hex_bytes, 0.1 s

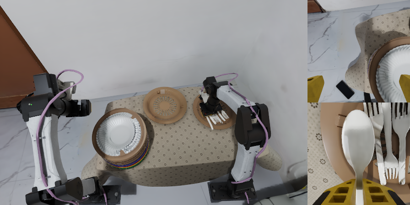R 280 883 502, -1 100 2, 97 0 23, 8. L -330 625 387, -3 87 50, 100 1 5, 94. Camera 943, -1 83 55, 100 1 0

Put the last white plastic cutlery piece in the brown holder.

8468B67FA8038007C6FFF800800800800800800000
